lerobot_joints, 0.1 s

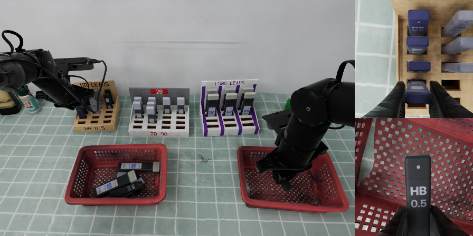R joints 21 96 -59 -3 57 6, 281 -195 86, -1 -5 -100, 29 -96 4, 17. L joints 4 124 -94 -4 40 3, 516 321 85, 41 2 -91, 5 -100 0, 17. Camera 18 26 553, 68 1 -73, 0 -100 -2
{"right_j1.pos": 20.7, "right_j2.pos": 96.4, "right_j3.pos": -59.4, "right_j4.pos": -3.5, "right_j5.pos": 57.0, "right_j6.pos": 6.4, "right_grip.pos": 17, "left_j1.pos": 4.4, "left_j2.pos": 123.8, "left_j3.pos": -94.5, "left_j4.pos": -4.2, "left_j5.pos": 40.4, "left_j6.pos": 3.4, "left_grip.pos": 17}

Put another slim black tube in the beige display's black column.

{"right_j1.pos": 21.0, "right_j2.pos": 95.5, "right_j3.pos": -60.5, "right_j4.pos": -3.7, "right_j5.pos": 58.6, "right_j6.pos": 6.1, "right_grip.pos": 0, "left_j1.pos": 4.0, "left_j2.pos": 123.8, "left_j3.pos": -94.2, "left_j4.pos": -4.1, "left_j5.pos": 39.8, "left_j6.pos": 3.4, "left_grip.pos": 0}
